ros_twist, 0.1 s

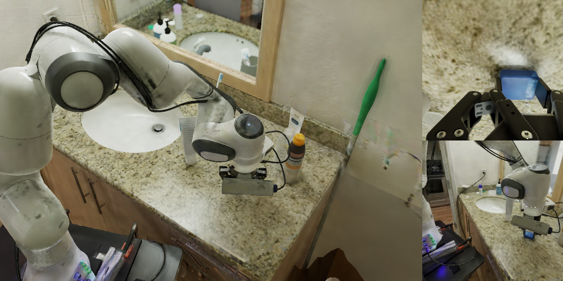R 368 -422 19, 26 4 -97, -17 99 0, 48. Camera -371 -501 952, 69 16 -71, 23 -97 0

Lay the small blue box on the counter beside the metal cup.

twist: {linear: {x: 0.000, y: 0.000, z: 0.000}, angular: {x: 0.00, y: 0.00, z: 0.00}}
gripper: {position: 0.008}
